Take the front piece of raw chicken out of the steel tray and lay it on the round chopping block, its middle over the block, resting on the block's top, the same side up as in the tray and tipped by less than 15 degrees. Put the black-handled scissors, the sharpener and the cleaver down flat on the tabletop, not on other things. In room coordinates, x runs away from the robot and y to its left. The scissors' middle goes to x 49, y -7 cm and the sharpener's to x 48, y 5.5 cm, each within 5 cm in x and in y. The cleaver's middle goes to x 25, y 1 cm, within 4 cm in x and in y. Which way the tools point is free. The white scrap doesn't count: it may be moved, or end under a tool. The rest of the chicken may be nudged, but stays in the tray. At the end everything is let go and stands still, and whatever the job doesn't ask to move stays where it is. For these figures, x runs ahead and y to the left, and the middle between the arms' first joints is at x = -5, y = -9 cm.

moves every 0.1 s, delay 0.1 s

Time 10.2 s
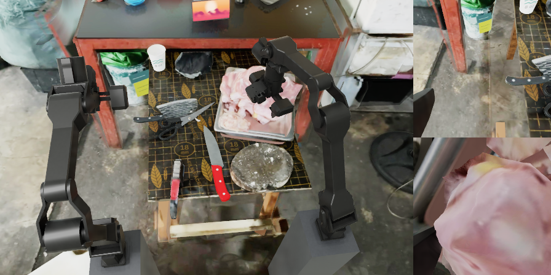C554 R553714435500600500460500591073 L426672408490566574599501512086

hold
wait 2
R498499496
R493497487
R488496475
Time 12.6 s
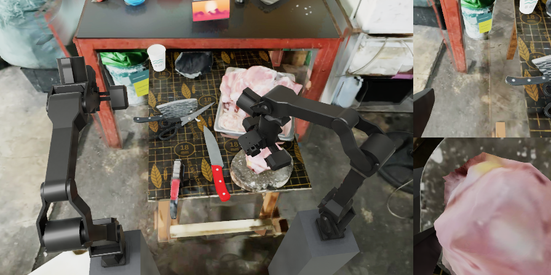C554 R545719390500600501459499591073 L426672408490566574599501512086

R500510500
R500507500
R501505500
R501505500
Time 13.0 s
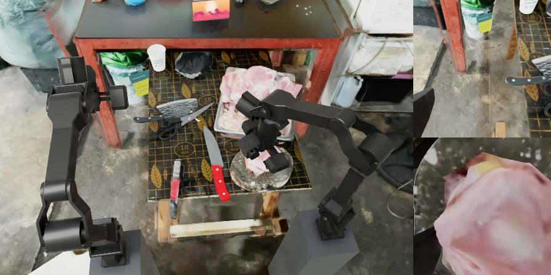C554 R545722389500600501459499591073 L426672408490566574599501512086

R500503500500500500514
R500501500500500500514
R500501500500500500509
hold
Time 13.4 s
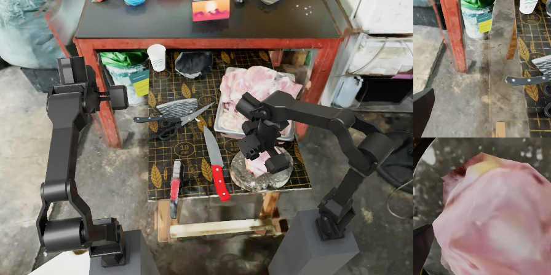C554 R545722390500600501459499591085 L426672408490566574599501512086

hold
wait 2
R501488500
R501475499
R505463500501501501500
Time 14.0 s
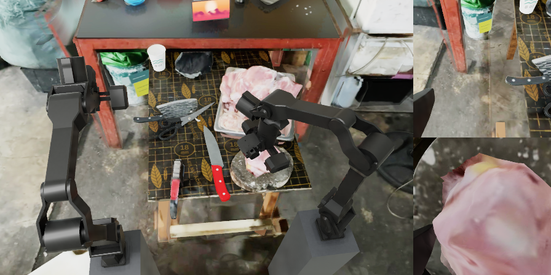C554 R545718390500600501460499591085 L426672408490566574599501512086

R511459501502502501500
R527460504506505503500
R541464507510508504500
R547468508512509505500
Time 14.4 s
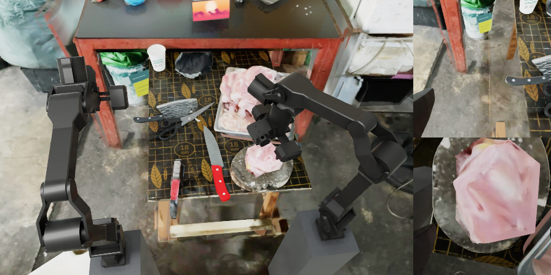C554 R555702391496600508466491594085 L426672408490566574599501512086

R546468508512509505500
R537474506509507504500
R527480504507505503500
R512490502504502502500
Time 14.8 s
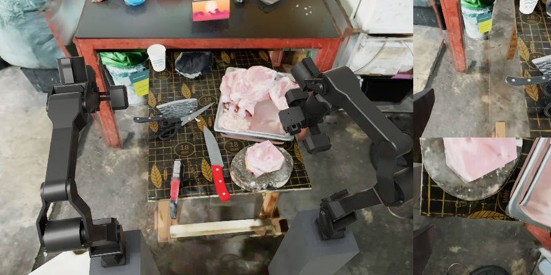C554 R570691394492597522477476594085 L426672408490566574599501512086

R504496501
hold
hold
L504503500499500499500
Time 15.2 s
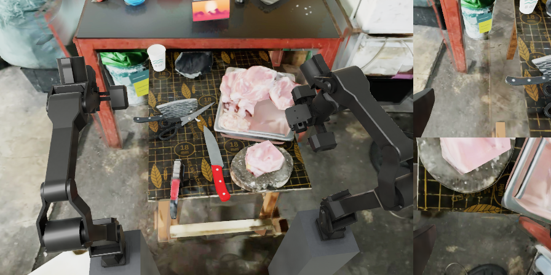C554 R571690394491597524477475594085 L426672408490566574599501512086

L515511500497502497500
L530522498493504494500
L543533494489505492500
L553540488485505492500
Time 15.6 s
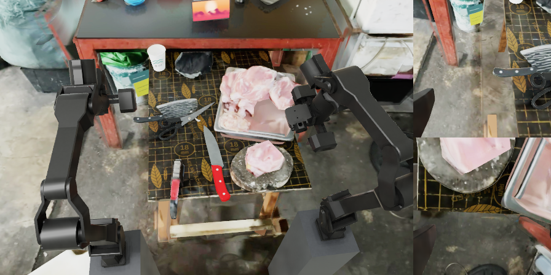C554 R571690394491597524477475594085 L437680407498572569600495507086

L559545480483506493500
L561547471482506495500
L558548463481505497500
L553546457481505500500
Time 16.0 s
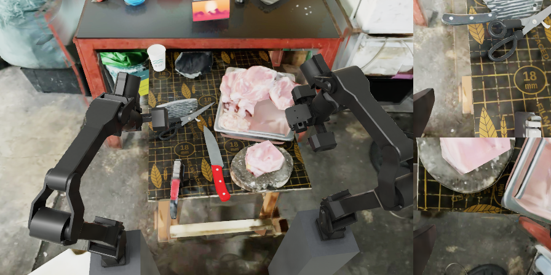C554 R571690394491597524477475594085 L461698396508587549599490502086

L545542453483505502500
L536538452485504505500
L526532456488503506500
L517525462491503506500
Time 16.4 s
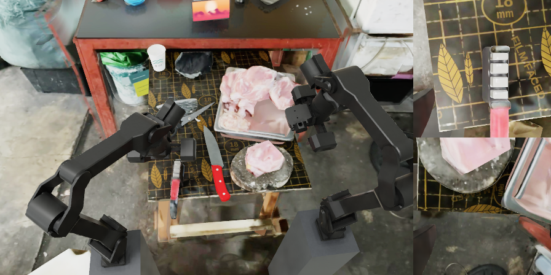C554 R571690394491597524477475594085 L476712378505595530600495498086

L510518471494502505500
L506511482497501504500
L501505493
hold
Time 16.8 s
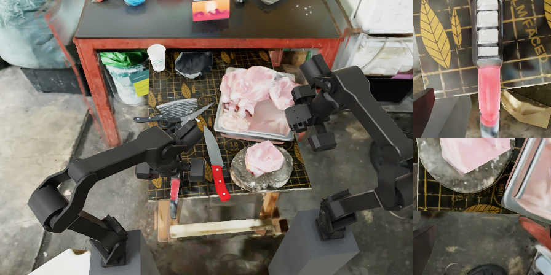C554 R571690394491597524477475594085 L478717370500597525600501496086

hold
hold
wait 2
L500506500500500500492
L501512500500499500492
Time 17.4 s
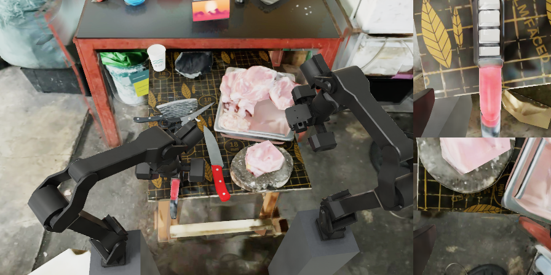C554 R571690394491597524477475594085 L478718370500597525600501496081

L501515500500499500485
L501515500500499499485
L501510500500499499492
L500510500500499500495
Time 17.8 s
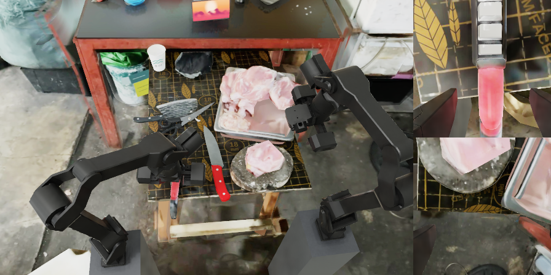C554 R571690394491597524477475594085 L478723370500597525600501497062

L501513500500499500486
L501516500500499500491
L500512500499499500509
L501511500
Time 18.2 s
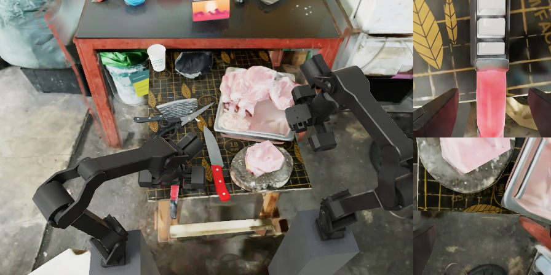C554 R571690394491597524477475594085 L478728370500597525600501498050

L501512500
L500510500
L500507500
L501503500500500500492
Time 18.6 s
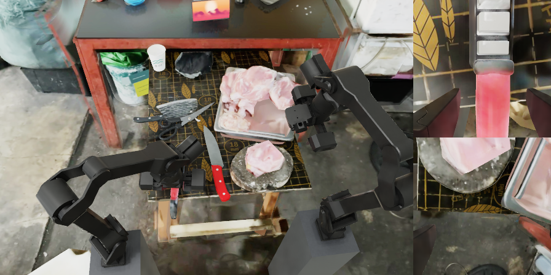C554 R571690394491597524477475594085 L478732370500597524600501498048

L501502500500500500492
L500500501500500500485
L500500500500500500485
L501500500500500500492
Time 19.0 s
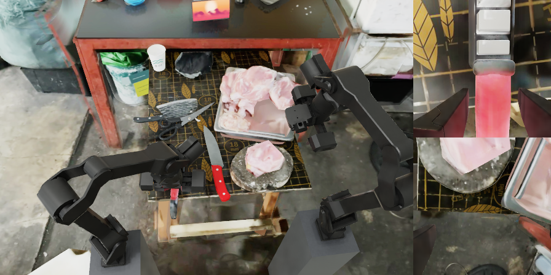C554 R571690394491597524477475594085 L478732370499597524600501498023

L501500500500500499486
L501500500500500499486
L500500500500500500486
L500500500500500500487
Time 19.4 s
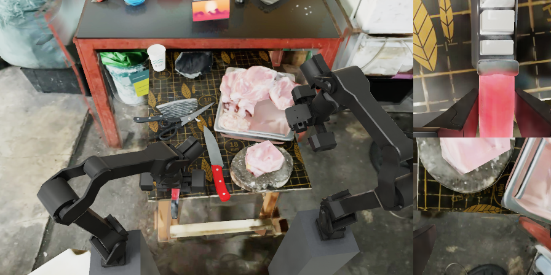C554 R571690394491597524477475594085 L478732370500597524600501498021

L500500500500500500492
L500500500500500500492
L500492500500500500492
L499484500
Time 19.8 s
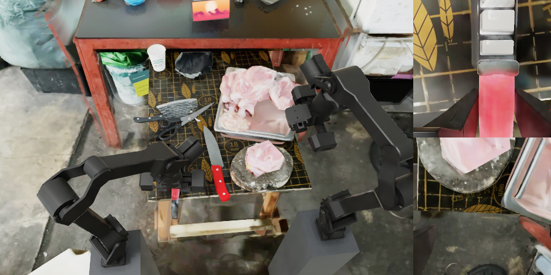C554 R571690394491597524477475594085 L478731370500597524600501498021

L500475500
L500471500
L500473500
L500478499
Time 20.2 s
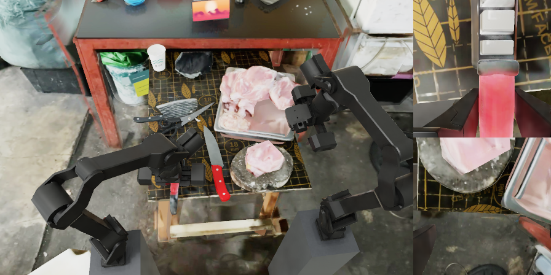C554 R571690394491597524477475594085 L478721370500597524600501498021

L500489500
L500496501
hold
hold
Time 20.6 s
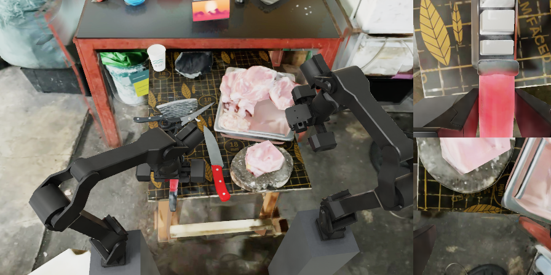C554 R571690394491597524477475594085 L478719370500597524600501498021

L497502506501498500490
L487509520500492500490
L473517534500485500490
L462521541500481500490
L461520536500483500490
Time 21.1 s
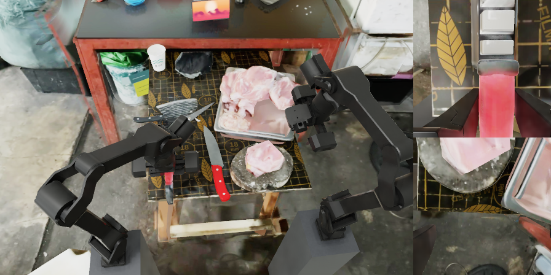C554 R571690394491597524477475594085 L469724381496597524599501516021

L471514523500488500490
L487507509500495500490
L497501502
hold
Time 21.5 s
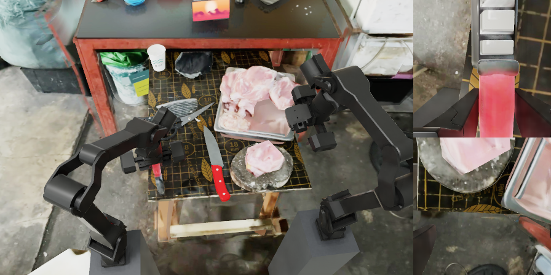C554 R571690394491597524477475594085 L462728387493597523597500526021

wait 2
L501505500
L501511499500501500490
L500510499
L500507500
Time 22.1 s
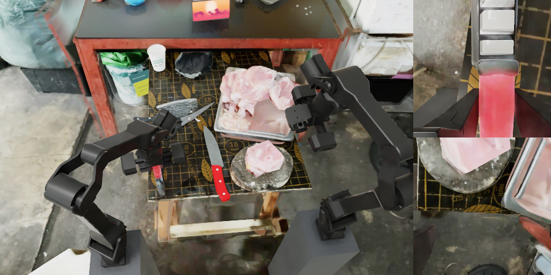C554 R571690394491597524477475594085 L462731386494597523597500525021

L500504501
L500505500
L501503500500500500522
L500501500500500500522
